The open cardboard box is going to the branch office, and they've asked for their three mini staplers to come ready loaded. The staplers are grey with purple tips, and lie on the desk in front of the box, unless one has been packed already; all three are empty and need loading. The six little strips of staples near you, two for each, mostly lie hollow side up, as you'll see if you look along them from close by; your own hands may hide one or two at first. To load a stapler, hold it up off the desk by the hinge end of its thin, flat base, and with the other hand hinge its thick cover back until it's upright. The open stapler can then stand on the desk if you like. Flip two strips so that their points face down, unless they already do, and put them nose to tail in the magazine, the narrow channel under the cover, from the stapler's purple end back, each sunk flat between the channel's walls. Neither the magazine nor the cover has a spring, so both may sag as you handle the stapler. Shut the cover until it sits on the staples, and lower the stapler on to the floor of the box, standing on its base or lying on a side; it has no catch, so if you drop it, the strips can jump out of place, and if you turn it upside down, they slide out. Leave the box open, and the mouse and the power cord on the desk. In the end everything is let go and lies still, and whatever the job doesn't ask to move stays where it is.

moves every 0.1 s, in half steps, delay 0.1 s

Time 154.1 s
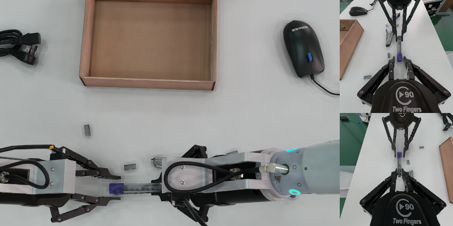C576 R493703272433574501501500600016e598610233 L478708271577564500500500400032e402613229

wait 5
L468476501
L435454500
R503486499 L450466507
R507474500 L487488506e506496509
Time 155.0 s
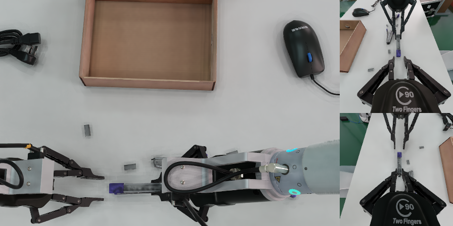C576 R493703272433574501501500600016e598610233 L470703270577564500500500400032e401611229

R507460533501512498490 Le509502508
R505450565501524496490
R502450585503526495490
R502454588505526496490
